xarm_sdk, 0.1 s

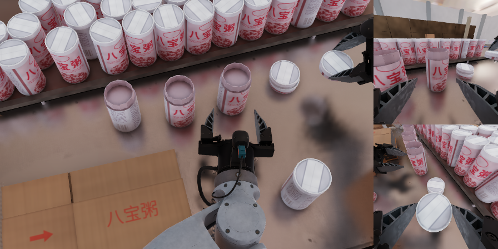R 482 -399 98, 30 57 -77, 88 -47 0, 64. L 443 -169 62, 93 -30 -23, -31 -95 0, 82. Camera 113 26 797, 41 -12 -90, -28 -96 0
right.set_servo_cartesian([482.0, -398.7, 98.5, 180.0, -40.0, 61.9])
right.set_gripper_position(655)
left.set_servo_cartesian([442.5, -169.2, 62.2, 179.8, -76.6, -17.6])
left.set_gripper_position(844)

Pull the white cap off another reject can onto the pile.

right.set_servo_cartesian([499.2, -364.4, 94.3, 179.9, -39.9, 62.1])
right.set_gripper_position(239)
left.set_servo_cartesian([442.4, -169.4, 62.4, 180.0, -76.6, -17.8])
left.set_gripper_position(850)
